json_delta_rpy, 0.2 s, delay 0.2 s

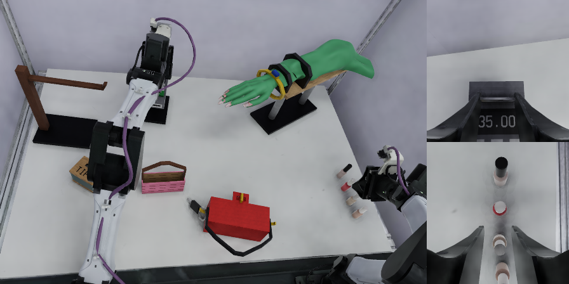R 269 -458 91, 78 0 -62, 0 -100 0, 32. L 659 163 175, 91 -13 -38, -14 -99 0, 39. Camera -118 200 859, 56 -21 -80, -11 -98 18

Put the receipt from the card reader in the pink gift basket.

{"right": {"grip": 0.36}, "left": {"position": {"x": -0.4, "y": -0.5, "z": 15.8}, "grip": 0.37}}
